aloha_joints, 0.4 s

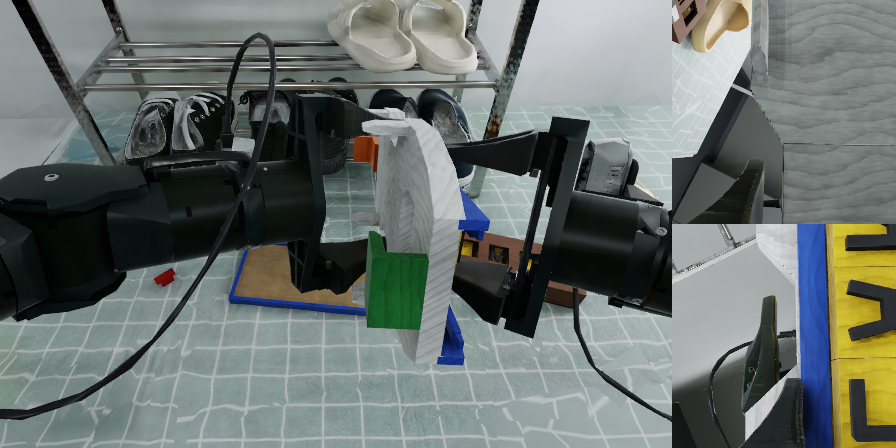R joints 39 55 -39 94 22 15, 215 -37 320, 49 86 -18, -43 5 -90, 74. L joints -34 67 -48 -95 26 -12, 253 -6 304, 43 -87 -25, 42 -5 91, 94. Camera 2 35 527, 69 0 -72, -1 -100 0
[-0.590, 1.175, -0.845, -1.665, 0.455, -0.205, 0.99, 0.679, 0.958, -0.686, 1.649, 0.383, 0.257, 0.78]

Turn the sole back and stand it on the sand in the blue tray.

[-0.590, 1.179, -0.850, -1.665, 0.455, -0.207, 0.95, 0.679, 0.958, -0.686, 1.649, 0.383, 0.257, 0.52]
